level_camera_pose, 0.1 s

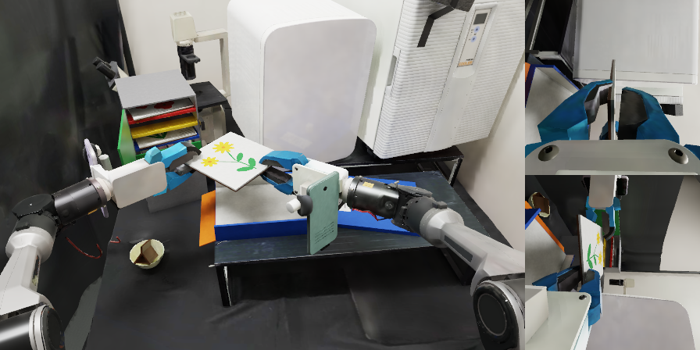R 1 452 628, -84 6 54, -5 -100 5, 7. L -145 454 657, 68 4 73, 1 -100 4, 15. Camera 744, 0 61 79, 100 1 0
R500613407416506554495400505007 L464614414568504573501400504015

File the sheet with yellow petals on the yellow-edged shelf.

R500613407416506553496400504000 L461614412564504576502400504040
